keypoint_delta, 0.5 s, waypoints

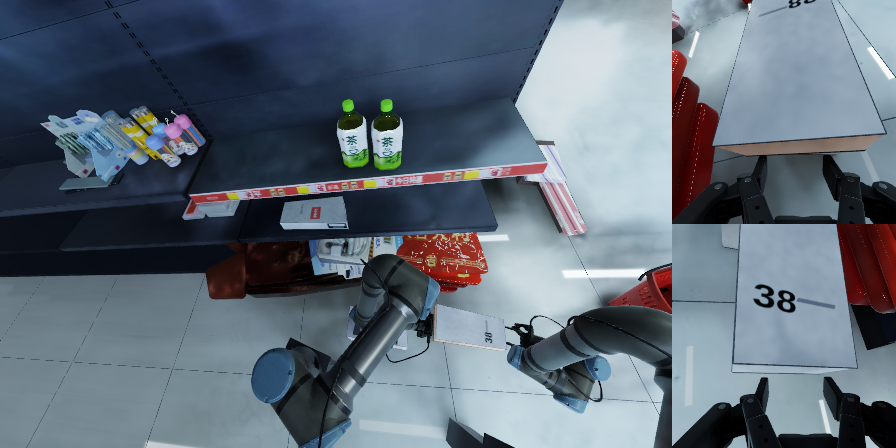R 526 1280 131, -42 81 41, 21 -35 91, 61. L 214 1283 198, 61 79 8, -22 26 -94, 60. Camera 1493, -16 84 52, 98 19 0

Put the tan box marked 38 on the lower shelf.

R494504500500497503498501495 L505501499501499504499501496
